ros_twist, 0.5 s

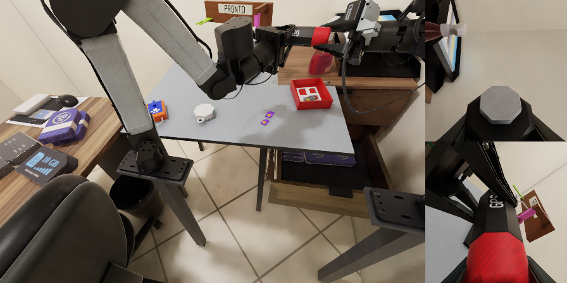R 298 -85 234, 36 93 -12, 61 -14 78, 40. L 312 -8 234, 83 -55 9, -9 3 100, 40. Camera -241 4 438, 62 29 -73, 28 -95 -14

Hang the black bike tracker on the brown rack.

right_twist: {linear: {x: 0.003, y: 0.004, z: 0.000}, angular: {x: 0.00, y: 0.00, z: 0.00}}
right_gripper: {position: 0.033}
left_twist: {linear: {x: 0.000, y: 0.001, z: 0.000}, angular: {x: 0.00, y: 0.00, z: -0.01}}
left_gripper: {position: 0.000}
